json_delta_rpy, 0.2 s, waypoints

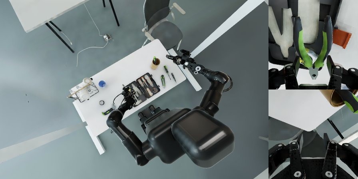R 489 -424 192, 70 -5 -71, 49 76 43, 47. L 388 112 81, 31 -7 -95, -12 99 -11, 57. Camera 259 119 1180, 13 -7 -99, -53 -85 -1

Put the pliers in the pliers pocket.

{"right": {"position": {"x": -6.0, "y": -1.4, "z": -21.1}, "rotation": {"roll": -4.0, "pitch": 4.5, "yaw": 3.8}, "grip": 0.52}, "left": {"position": {"x": 7.2, "y": -32.1, "z": -0.9}, "rotation": {"roll": -0.2, "pitch": -0.5, "yaw": -2.0}, "grip": 0.44}}
